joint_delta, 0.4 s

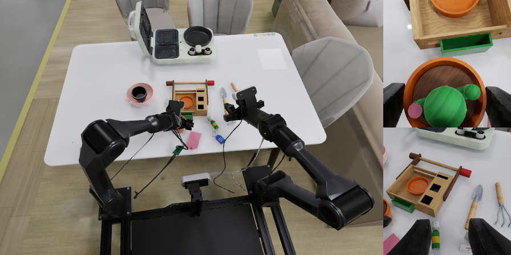R joints 23 53 -36 -1 18 1, 280 -181 223, 79 31 -53, 37 -93 0, 33. L joints -46 103 -59 36 28 -63, 316 35 54, 48 -12 -87, -24 -97 0, 75. Camera -188 3 885, 50 -3 -87, -7 -100 -1

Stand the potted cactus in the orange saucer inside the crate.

R500500500500500500501 L503479480455531555488
